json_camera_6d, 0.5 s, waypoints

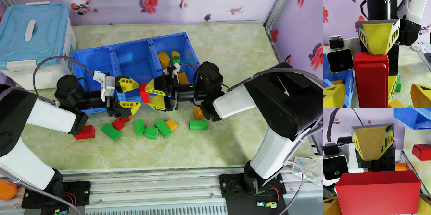R -39 -37 650, -100 7 -3, 1 51 86, 63. L -75 -37 645, 99 -11 3, 11 87 -47, 61. Camera 707, 0 -50 -87
{"right": {"position": [-0.039, -0.037, 0.650], "rotation": [-0.080, -0.860, 0.504, 0.011, 0.505, 0.863], "gripper": 0.063}, "left": {"position": [-0.075, -0.037, 0.645], "rotation": [-0.024, -0.475, -0.880, 0.111, 0.873, -0.475], "gripper": 0.061}}

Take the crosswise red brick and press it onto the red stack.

{"right": {"position": [-0.039, -0.037, 0.650], "rotation": [-0.077, -0.862, 0.501, 0.016, 0.502, 0.865], "gripper": 0.022}, "left": {"position": [-0.059, -0.041, 0.654], "rotation": [-0.024, -0.485, -0.874, 0.132, 0.866, -0.483], "gripper": 0.062}}
